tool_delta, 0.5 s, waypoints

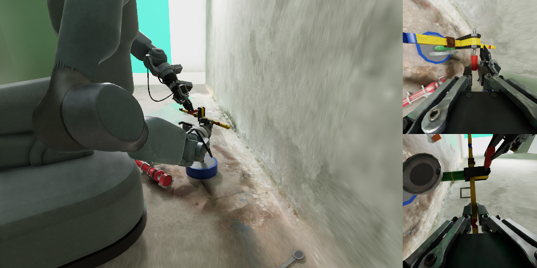R 45 277 857, 33 0 95, 0 -100 0, 12. L -42 240 902, 55 70 -46, 43 -71 -56, 14. Camera 558, 0 36 93, 100 0 0

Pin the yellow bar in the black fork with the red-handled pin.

R499499500500500500488 L509501500500501500496
